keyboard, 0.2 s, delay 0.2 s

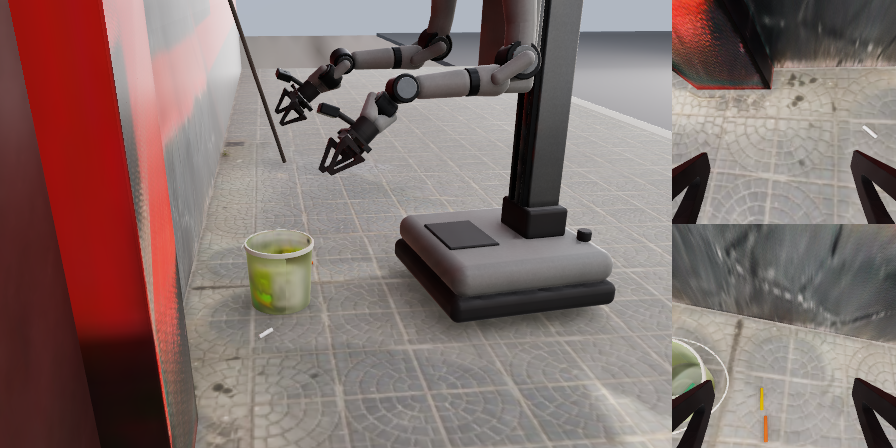R -164 365 1937, -75 66 -3, -23 -21 95, 89. L -17 375 1383, -68 67 -30, -22 21 95, 89. Base. Camera 876, 0 34 94, 100 0 0

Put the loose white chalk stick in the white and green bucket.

L> x1 B 9 4 0.5
